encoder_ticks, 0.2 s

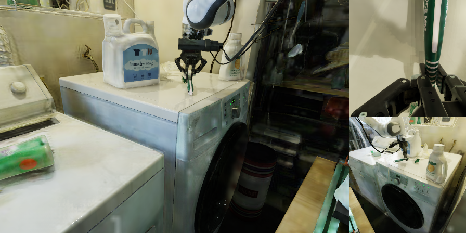R joints 10 12 -11 -113 -7 134 48, 634 -31 36, 13 -14 -98, 70 71 -1, 16. Camera 84 630 210, 63 -67 -38, -71 -70 5
2162,2182,1921,765,1970,3568,2591,16

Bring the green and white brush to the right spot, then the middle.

2162,2176,1919,756,1965,3572,2595,0
